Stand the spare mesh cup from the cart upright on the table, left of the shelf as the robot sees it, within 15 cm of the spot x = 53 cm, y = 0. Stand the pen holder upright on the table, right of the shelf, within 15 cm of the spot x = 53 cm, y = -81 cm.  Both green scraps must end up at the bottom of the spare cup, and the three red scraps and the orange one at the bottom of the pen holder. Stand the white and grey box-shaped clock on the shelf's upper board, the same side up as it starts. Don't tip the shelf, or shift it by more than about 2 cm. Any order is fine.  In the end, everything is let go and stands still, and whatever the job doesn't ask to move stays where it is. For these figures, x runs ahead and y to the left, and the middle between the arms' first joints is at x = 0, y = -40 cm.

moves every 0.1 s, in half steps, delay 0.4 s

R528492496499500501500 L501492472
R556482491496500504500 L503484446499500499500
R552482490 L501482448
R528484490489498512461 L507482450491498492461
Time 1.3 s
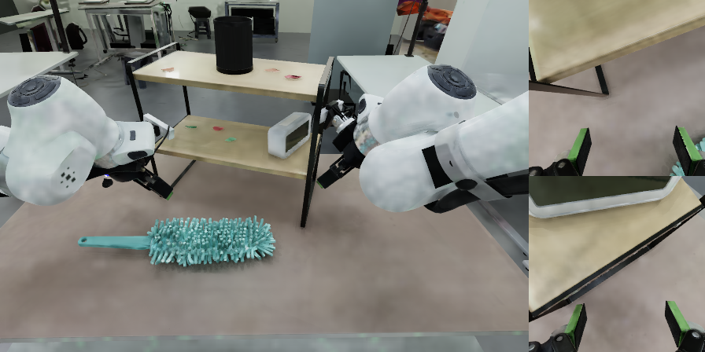C537 R543604390477583551572479566086e603500266 L439614385516587547586512450087e396500261

R515490495481500521461 L517482445482496484461
R517486499484498521464 L518480449484498485464
R517464496492498512474 L518482449490498496473
R515454495495500506483 L528494447490496505483
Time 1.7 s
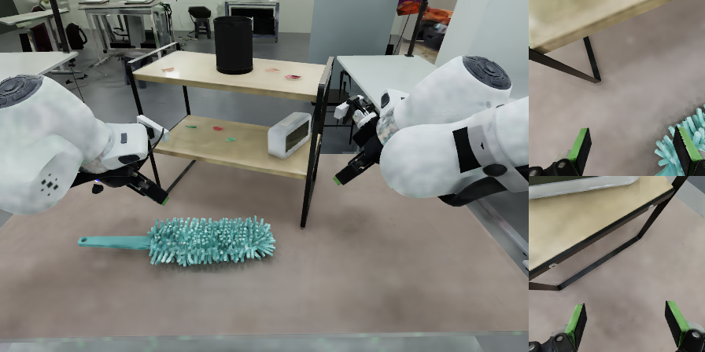C537 R552601388474584548573485566083e610500262 L439611375517587545587509451084e392501252

R525442496493500505493 L537488437491494508492
R518464498 L515488462495496506500
R504460498 L518498465493496505500
R497446503 L529506459490494505500
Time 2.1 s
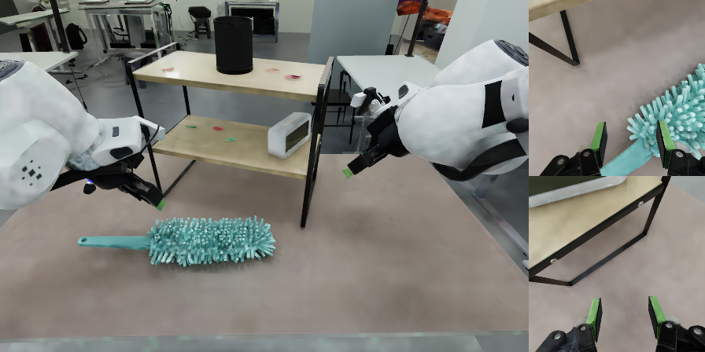C537 R556595388465584541574498567047e616501260 L445608364521591537588499452047e387503244

R499424501 L545502444490496505500
R504450498 L529496462495498503500
R497456500 L525502463493496502500
R492444503 L533508454490494505500
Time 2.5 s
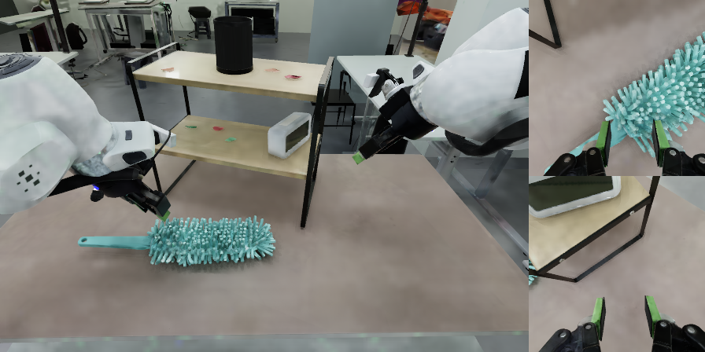C537 R557585388464584540574500567047e619503255 L450607354516594532589500455047e387505238

R489424503499502499500 L546506442489496506500
R497452500 L531502466495496503500
R495458503 L528504469493496502500
R488446505 L534510456492496503500
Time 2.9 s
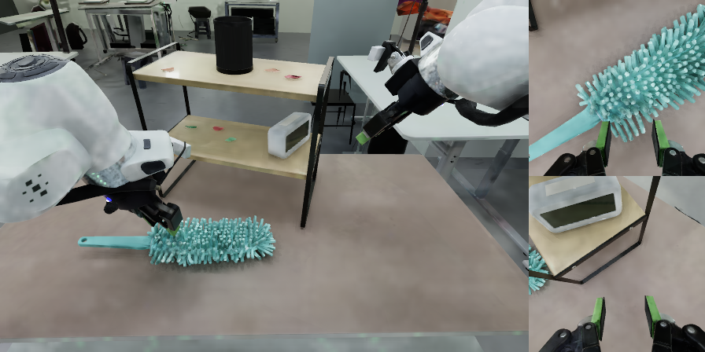C537 R556573389463584540574500567047e619504252 L457608345513596526590500457047e387506236

R483426507 L548510443490496505500
R490452505 L531504466493496502500
R489460506 L528506469492496503500
R479448508499502499500 L534508458490496505500
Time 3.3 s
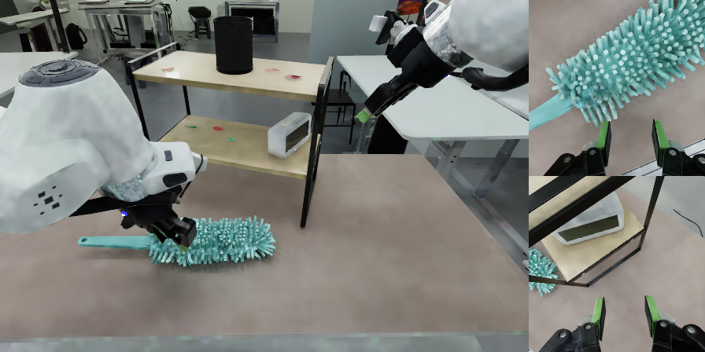C537 R555561389464584540574501567047e618504251 L464609336509597521592500460047e388506236

R472430507 L549510445490496505500
R483454507 L531506466493496502500
R478466510 L528508466493496502500
R464458513 L537508455490496502500
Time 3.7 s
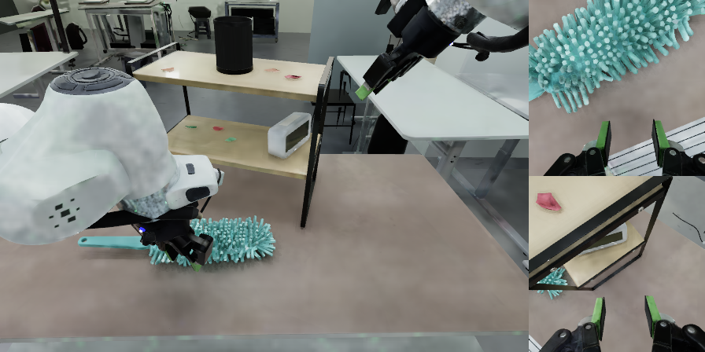C537 R550547390464585539575501567047e617503253 L473611326505599515593500463047e390505238

R450444514500502497500 L551510443489496503500
R469464510 L531506468492496503500
R468472512 L528506469493498505500
R460466515 L536508457492496503500
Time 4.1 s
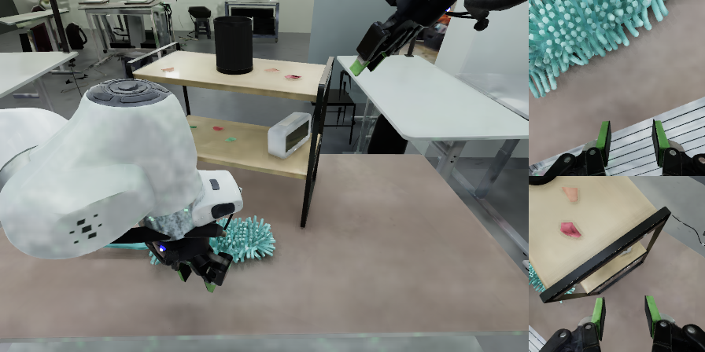C537 R544538392464585539575501566047e614502257 L480613316504600509594500465047e392504241

R442456518 L548510443489496503500
R461472514 L531508466493496502500
R464476513499502499500 L528506469493496502500
R455468514 L536508457492496503500
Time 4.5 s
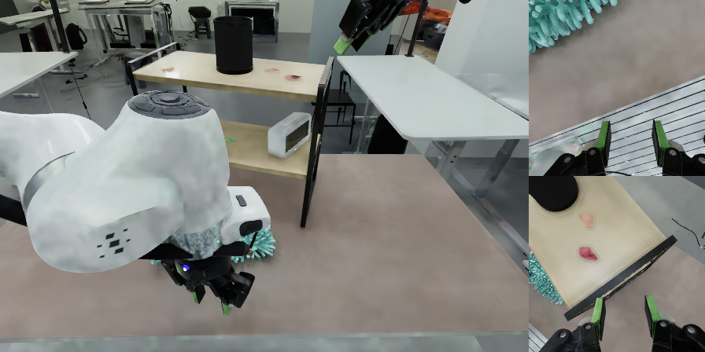C537 R535530395465585539575500566047e609500263 L487615308501600503595500468047e395503244

R437460519 L548510443489496503500
R461476516 L533506465492496503500
R464478516 L529506467492496503500
R453472514499502499500 L536508457492496503500
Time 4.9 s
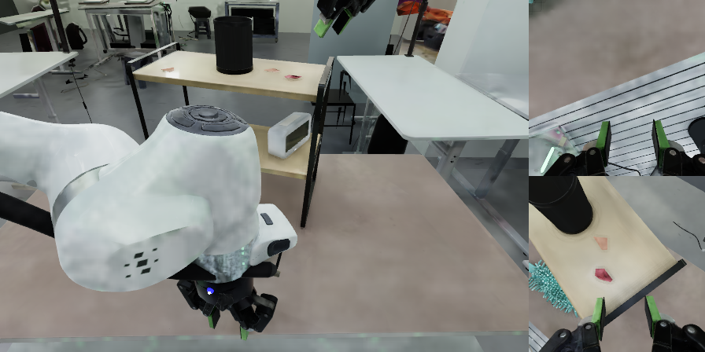C537 R527525397465585539575500566047e605500268 L493616300499600498595500470047e399502248

R435466519 L548512443489496503500
R457478518 L531508466493496502500
R463484521 L528506469493496502500
R453484523 L536508457490496502500
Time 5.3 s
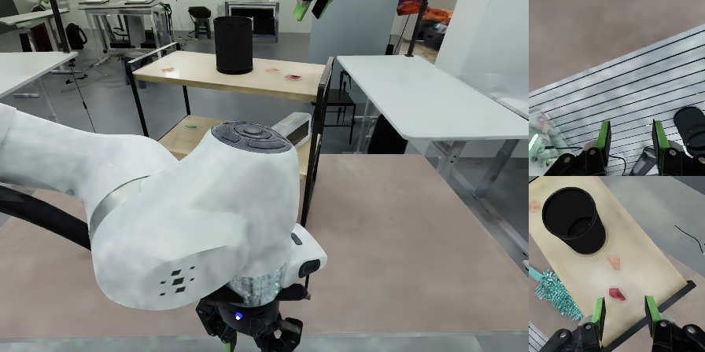C537 R517520400466586539576501565047e599500276 L501618292497600491596500473047e403501253

R432484531 L548512441487496502500
R456490525 L532508467493498502500
R476498518499502499500 L528506469493498502500
R480504517 L537510455492494503500
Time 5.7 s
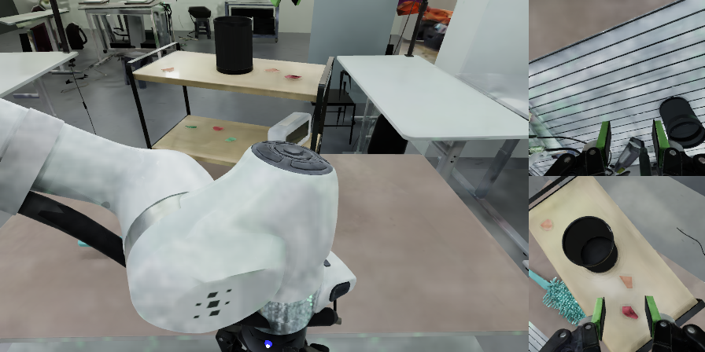C537 R507516405466586539576501565047e592501285 L508620283496599485597500475047e409501259

R467510525 L548516441487494502500
R476508518 L531510468493498502500
R495498506 L527510470493498502500
R504494496 L534512456492496503500
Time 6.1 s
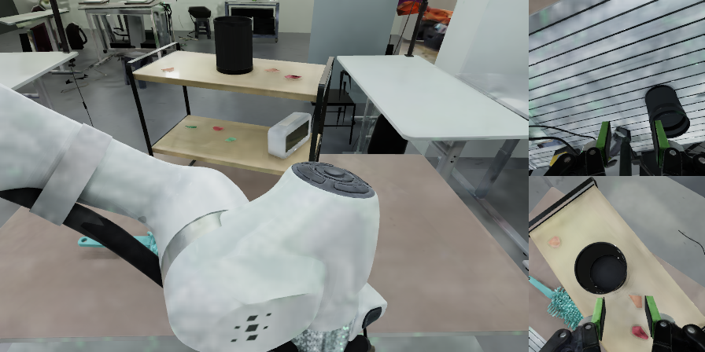C537 R499516409467586538576501565047e586504293 L515622273495597478598500478047e414502265

R503496497 L546520439487494502500
L529514470494496500500
L521516473494498500500
L523518465493496502500
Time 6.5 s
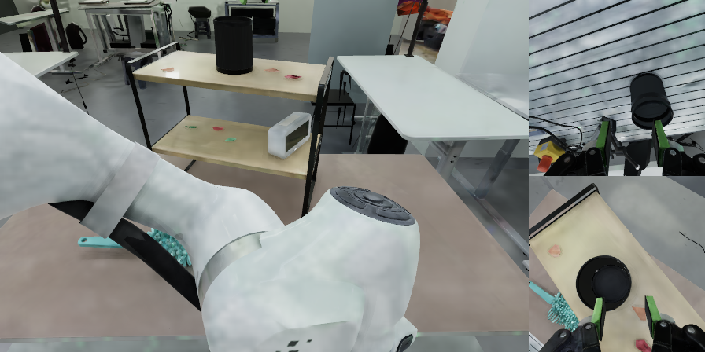C537 R496517411467586538576501565047e583505296 L522625264494596471598501481047e421504271

L529526456490496502500
L524522470492496500500
L515510484
L509510484497498500500
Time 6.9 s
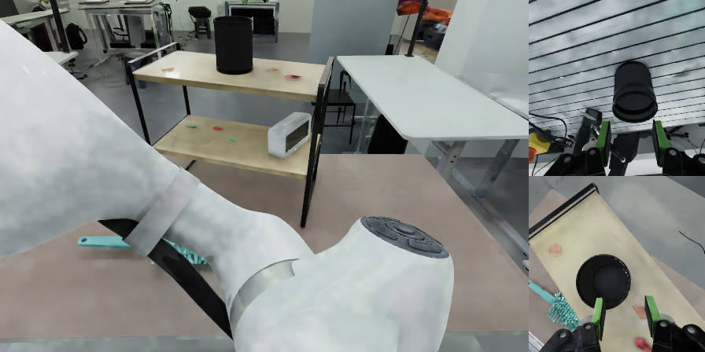C537 R496517412467586538576500565047e583505296 L528628256494594466599500484047e427507277

L508512485496498502500
L508516488
L508512491
L505510491497500500500
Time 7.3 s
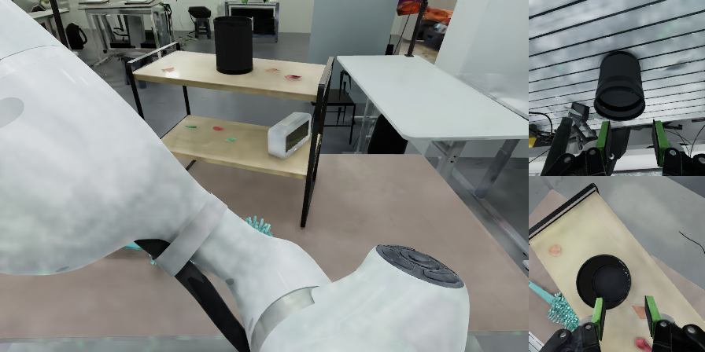C537 R496517411467586538576500565047e583505296 L531632251494592462599500485047e432510281

L504510490
L505512491
L507508493499498499500
L503502497
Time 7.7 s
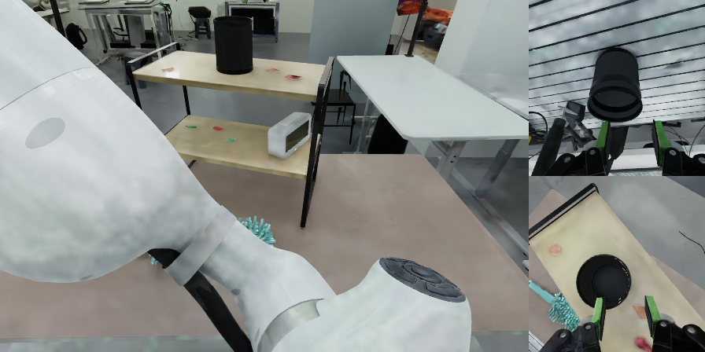C537 R496517411467586538576500565047e583505296 L532634249494591460599501486047e435512282

hold
hold
hold
hold
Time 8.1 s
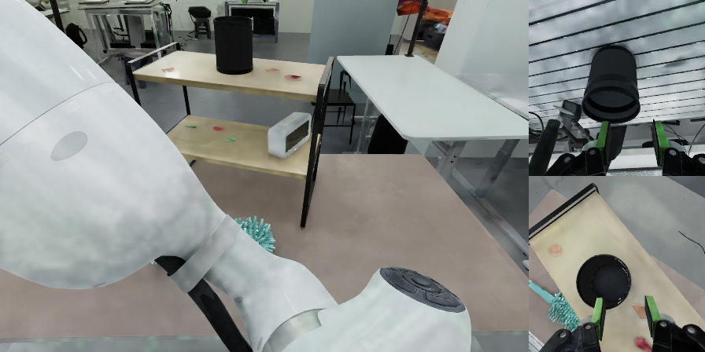C537 R496517411467586538576500565047e583505296 L532636248494591458599500487047e436513283

R497522516 L508522491
R492540527 L513542482
R490536526 L513540482
R490524518 L511528488
R494518510 L504520493
R491526513 L504526487
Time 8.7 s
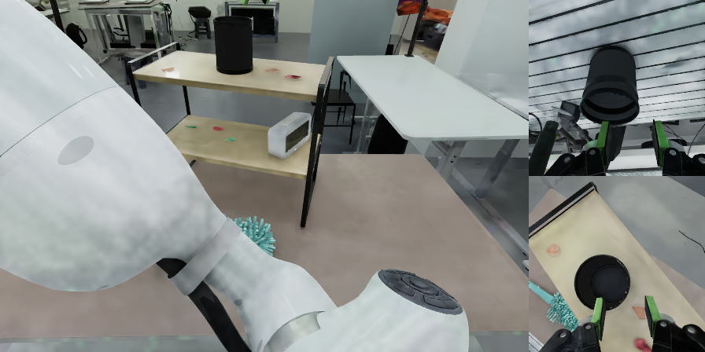C537 R495521414468587538577500564047e583506297 L533640246494591458599500487047e438514284

R491522513 L504524490
R493512507 L503516497
R496510504 L501512496
R495514506 L501514493
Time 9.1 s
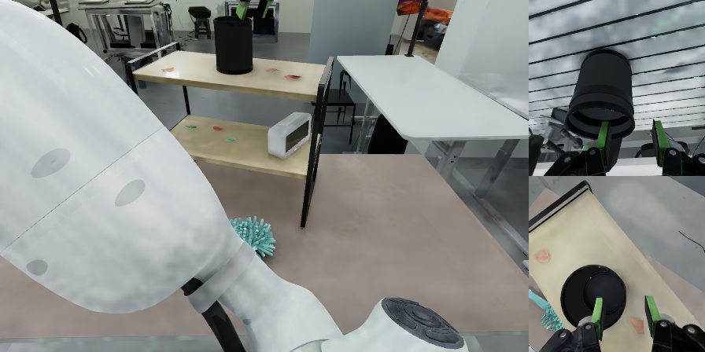C537 R494526417468587538577500564047e582507299 L534646243494591458599500487047e442517285

R493514507 L501516493
R492512506 L501516493
R493512505 L501516493
R495508503 L501510496
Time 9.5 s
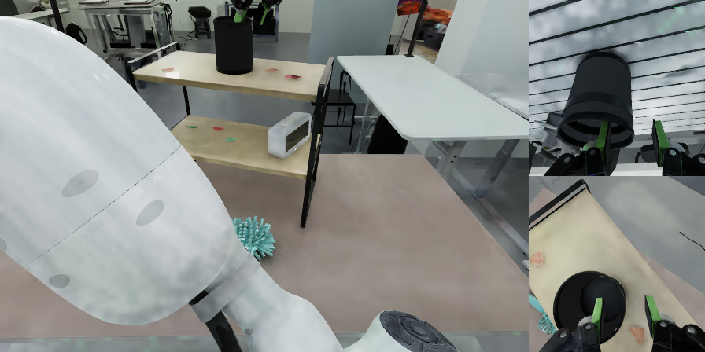C537 R493529419468587538577500564047e581507300 L534648242494591458599500487047e444519286

R499504501500500500460 L501504501500500500460
R500500500500500500460 L501500501500500500460
R500500500500500500460 L501500501500502500460
R500500500500500500465 L501500499500502500465
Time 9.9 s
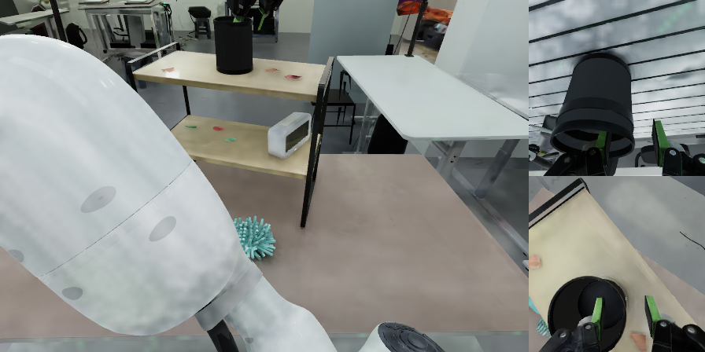C537 R492531420468587538577500564046e580508300 L534651241494591458599500487046e445520286

R500500500500500500475 L501500499500500503475
R500500500500500500484 L501500499500500503484
R500500500500500500492 L501502501500500500493
R500500500500500500493 L501502501500500500493
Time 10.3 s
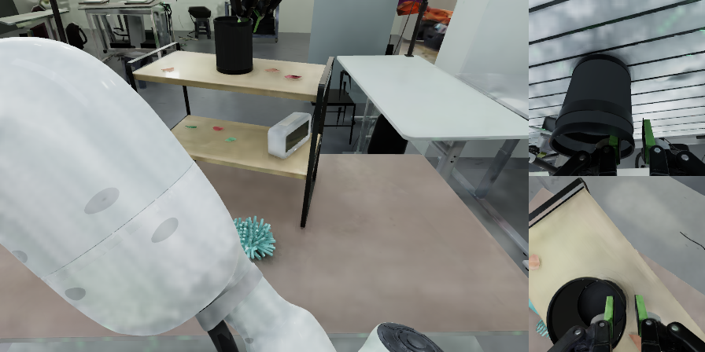C537 R492531420468587538577500564016e580508301 L534651241494591458599500486016e446520286

R500500500500500500493 L499502501500500500493
L497502500
hold
hold
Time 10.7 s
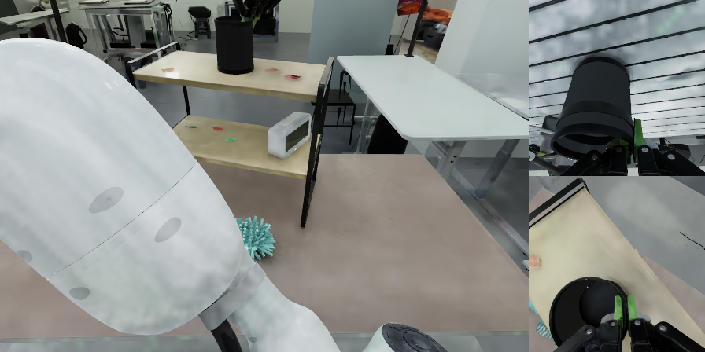C537 R492531420468587538577500564007e580508301 L534651241494591458599501487007e445519286

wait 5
R503472500 L499474499
R506444500 L499446499
R541430493 L500420500
R572438492 L499418501
R583462491 L491434510500496500493
R571480486500496500493 L486440519499492499493
R562494488 L479442524499492499493
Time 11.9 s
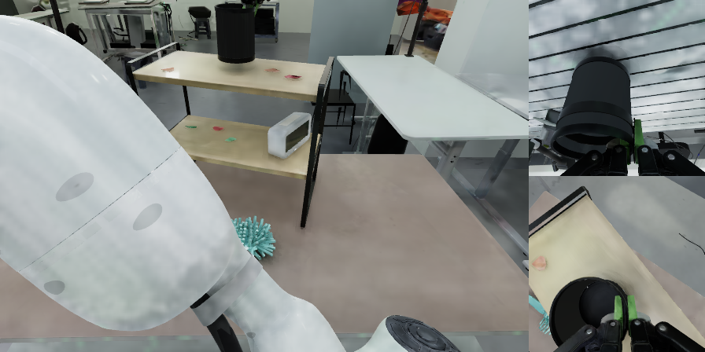C537 R494522419468587538577500564007e581507300 L534642241494591458599501486007e441516284

R544494496 L485458514
R546496493 L480466520500494500493
R555500490 L468468533500492500493
R574496489 L455458548500492500493
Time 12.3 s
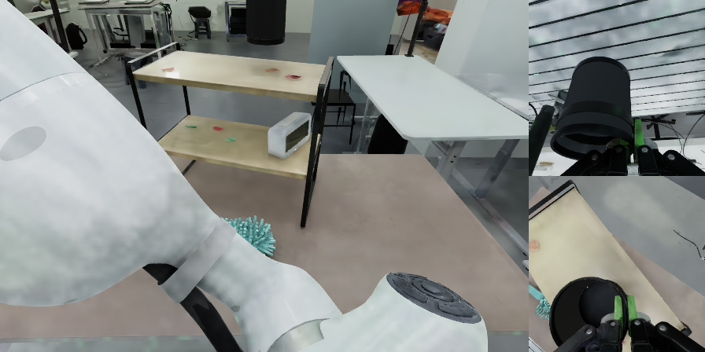C537 R511516417468587538576500565007e587504296 L531630245496591458600500491007e433510279

R549494490 L470466527
R542504492 L473476524499494499493
R553506494 L465478536500492500493
R576502490 L451470552501492499493
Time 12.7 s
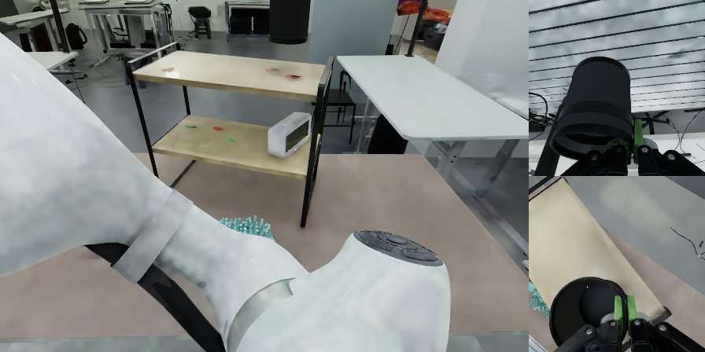C537 R523514416467587538576500565007e592502291 L525623252498591458600501496007e424506273

R549500487 L466474529
R541508491500498500493 L469482526499494499493
R552512496 L462482536499492501493
R573512493 L449474551500492500493
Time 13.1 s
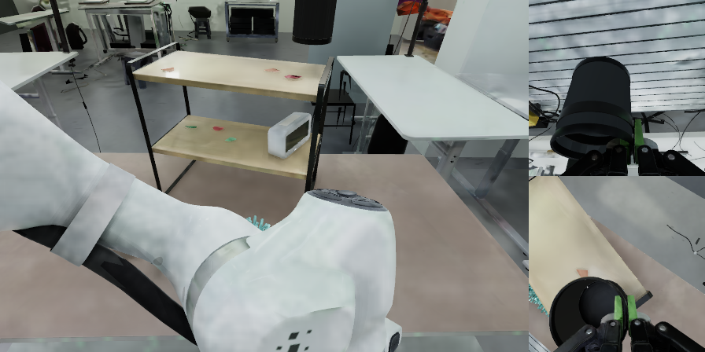C537 R535514415467587538576500565007e596501285 L518619260500591458600501501007e416503266

R548506489 L466478529
R536518492500498500493 L469484526500494500493
R545530497 L462482536500492500493
R565538496 L449476551500492500493
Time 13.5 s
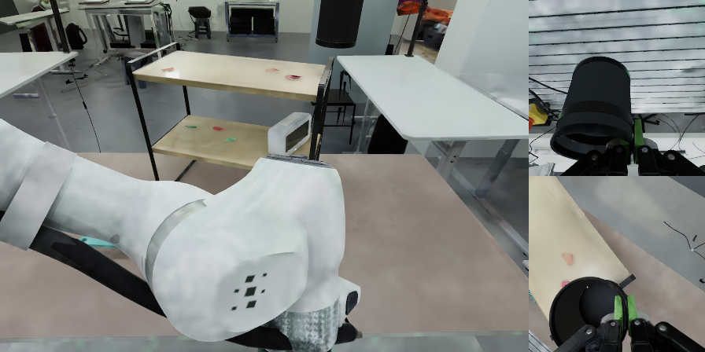C537 R547516413467587538576500565007e600500281 L509615269502591458600501507007e409501259

R541522493 L466480529
R525532496 L470486527499496499493
R528550501500498500493 L461484538501492499493
R541564502 L445478550501492499493
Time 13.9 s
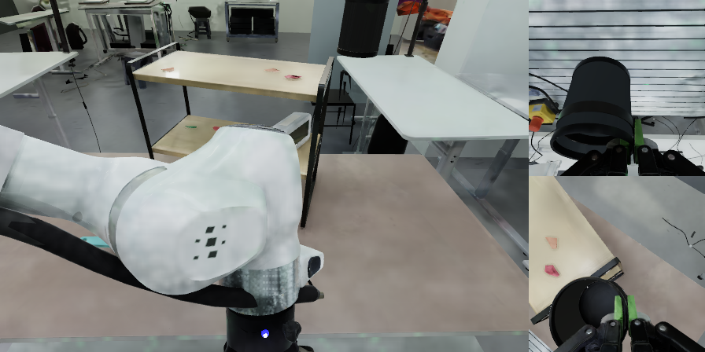C537 R558521413467587537575500566007e603499276 L501612277504591458599501512007e404501254

R528538498 L463482529
R517538496 L469486529500496500493
R518552500 L461484540500492500493
R529570504503498500493 L446478551500492500493
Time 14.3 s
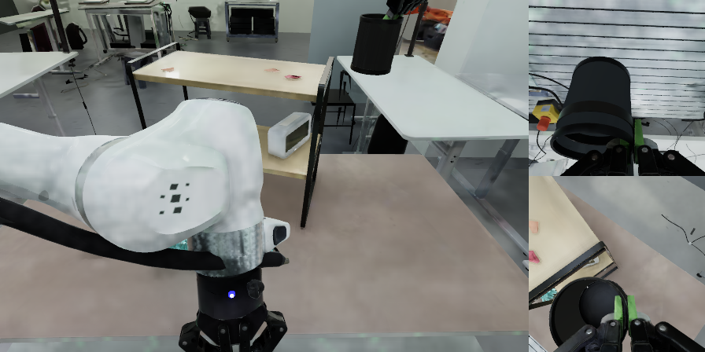C537 R565531413467587536575501566007e605499273 L493609285507591458599500517007e399502249

R519544503 L465482530
R513540498 L469486529501496501493
R514552499 L460484539501494501493
R523572504 L445478550500492500493
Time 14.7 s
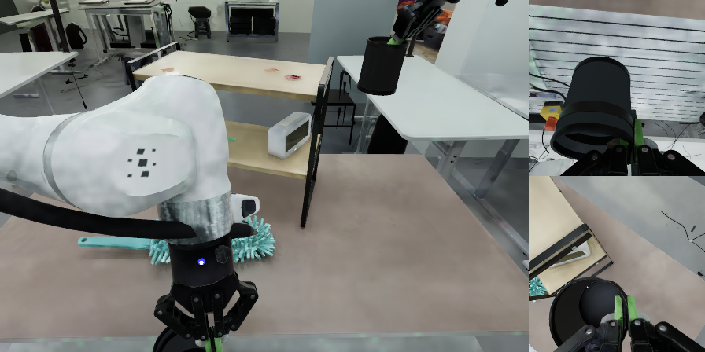C537 R569542413467587536574500567007e607499271 L484606293509590458598500522007e396502246

R516546503 L465482530
R511542502 L469486529500496500493
R514554502 L460484539501492501493
R522574506 L446478551500492500493
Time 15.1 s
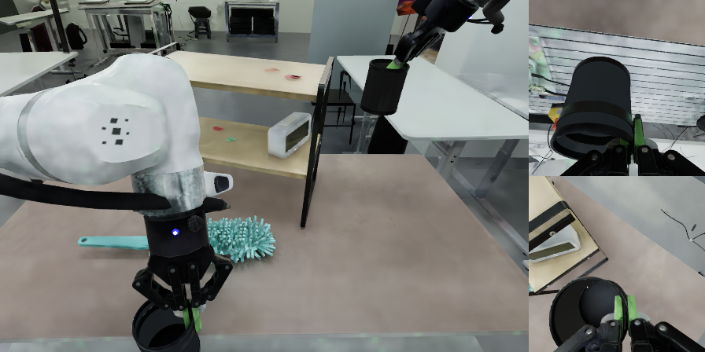C537 R573553413466587536574500567007e607500270 L476603301511590459597500526007e395503244

R514548505 L466482532
R510540504500498500493 L471484530500496503493
R513552504 L461484540500492503493
R519572506 L448478553500492500493
